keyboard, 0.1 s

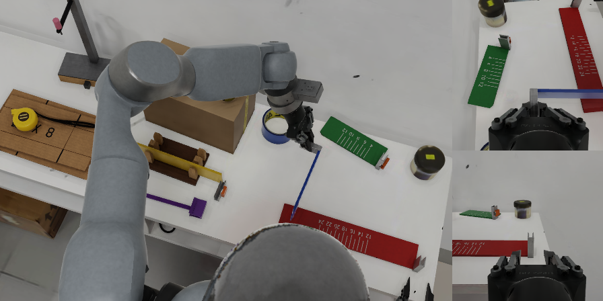R 440 1256 281, 31 31 90, 95 -1 -32, 41. L 209 1203 607, 39 90 -18, -41 0 -91, 13. Camera 1300, 0 90 44, 100 0 0

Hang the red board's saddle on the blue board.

R> d2 f4 w8 x1 L> x13
